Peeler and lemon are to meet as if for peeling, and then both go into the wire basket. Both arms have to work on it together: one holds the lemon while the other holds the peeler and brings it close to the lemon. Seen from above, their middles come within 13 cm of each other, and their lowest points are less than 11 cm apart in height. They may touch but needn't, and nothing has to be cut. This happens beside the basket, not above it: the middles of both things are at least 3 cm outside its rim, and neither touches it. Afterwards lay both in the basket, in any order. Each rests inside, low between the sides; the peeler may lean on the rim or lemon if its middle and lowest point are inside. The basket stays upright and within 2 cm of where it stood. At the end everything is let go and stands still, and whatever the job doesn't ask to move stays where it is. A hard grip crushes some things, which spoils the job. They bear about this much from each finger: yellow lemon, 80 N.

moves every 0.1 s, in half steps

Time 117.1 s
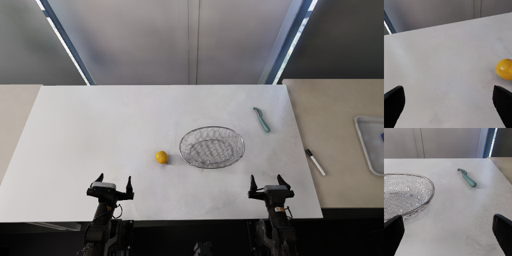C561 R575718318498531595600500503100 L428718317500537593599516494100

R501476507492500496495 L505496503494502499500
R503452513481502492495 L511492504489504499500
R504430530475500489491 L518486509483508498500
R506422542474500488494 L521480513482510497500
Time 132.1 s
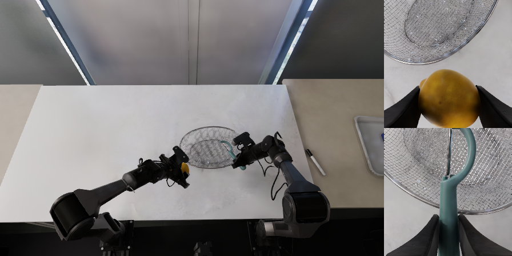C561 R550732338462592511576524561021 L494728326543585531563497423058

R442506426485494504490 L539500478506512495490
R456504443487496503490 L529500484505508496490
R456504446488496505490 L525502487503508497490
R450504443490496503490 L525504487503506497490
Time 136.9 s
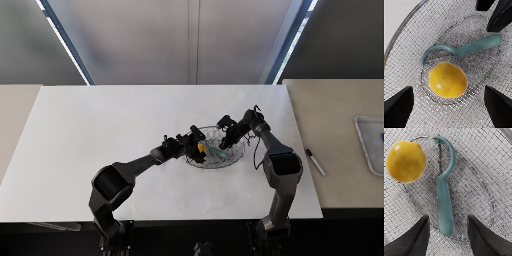C561 R540737362460591496557528577042 L508731353540584537566502425080

R542424497515502506500 L450444458492498506500
R532444495512500505500 L458464465492498506500
R518474488 L470488476492498506500
R509492485 L478502482492498506500
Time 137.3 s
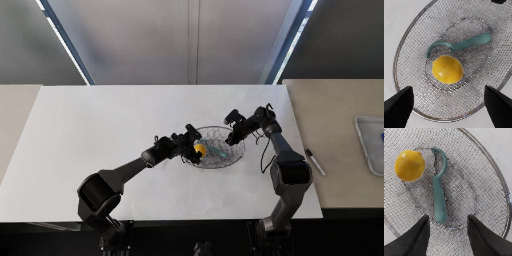C561 R544727364458590505558522579042 L504723349540584537566501425080

R504502486494496499500 L481510487495500507500
R504504486494496499500 L483512488495500507500
R504502486494498499500 L484512490494500505500
R504502486 L485510491494498505500
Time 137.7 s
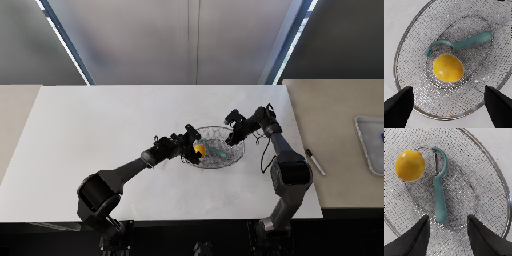C561 R544727363458590505557523579042 L503723349539585537566502425080

R504504486494498499500 L487510490494500505500
R504504486494498499500 L487510490494500505500
R504504486494498499500 L487510490495500504500
R503504487494498499500 L485510491495500504500
R503502487 L487510490495500504500
R504502489 L488508492495500504500
R502502490 L488508492495498504500
R504502492 L488508492495498504500
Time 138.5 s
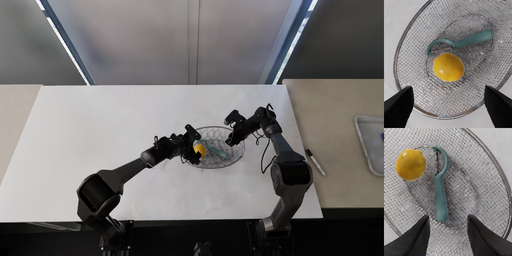C561 R544727363458590505557523579042 L503723349539585536567502425080

R504502492 L488508492495500504500
R504502492 L488508492495500504500
R504502492 L488508492495500504500
R504502492 L488508492495500504500
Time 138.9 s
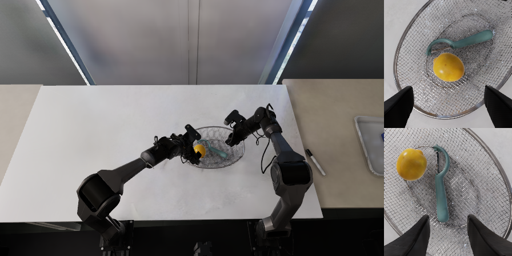C561 R544727363457590504557524579042 L503723349539585536567502426080

R504502492 L488508492495500504500
R503502495 L488508492495500504500
L488508492495500504500
L488508492495500504500
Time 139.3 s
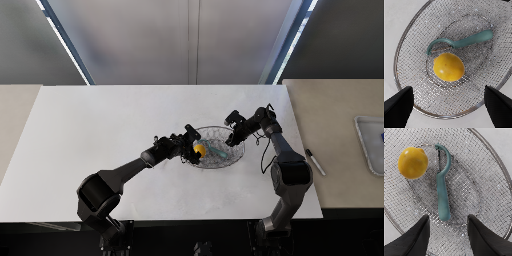C561 R544727362457590503557524579042 L503723348538585536567502426080

L488506492
L492506494
L496504495
L497502497
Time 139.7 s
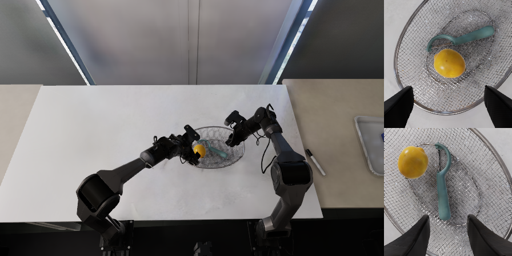C561 R544727362457590503557525578042 L502724348537586535567502426080

hold
hold
hold
hold
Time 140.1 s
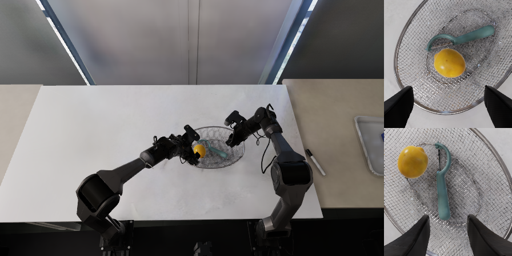C561 R544727362458591503557524579042 L502724348537586535567502425080

hold
hold
hold
hold
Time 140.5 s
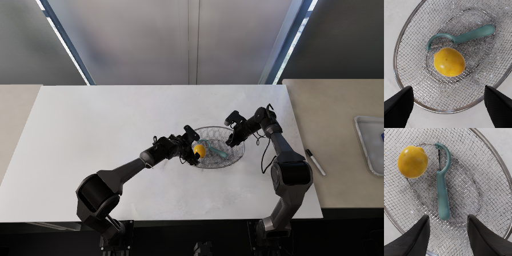C561 R544727362458591503557524579042 L502724348537586535567501426080

hold
hold
hold
hold
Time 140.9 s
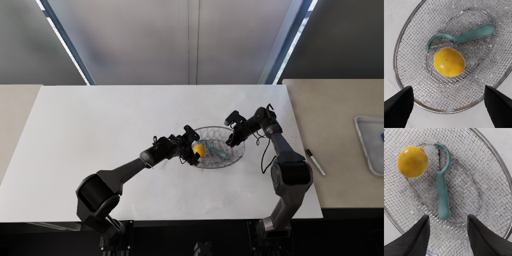C561 R544727362458591503557524579042 L502724348537586535567501426080

done
